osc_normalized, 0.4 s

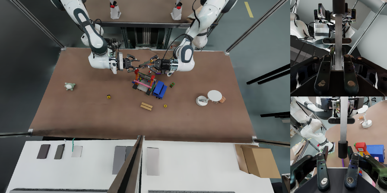R 393 -37 423, -17 95 -27, 87 2 -49, 48. L 441 24 489, 3 -100 7, 88 0 -48, 14. Camera 877 25 1053, -31 0 -95, -2 100 0

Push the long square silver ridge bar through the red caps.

[-0.001, 0.005, 0.000, -0.004, 0.001, 0.003, -0.12, 0.000, 0.000, 0.000, 0.000, 0.000, 0.000, 0.99]
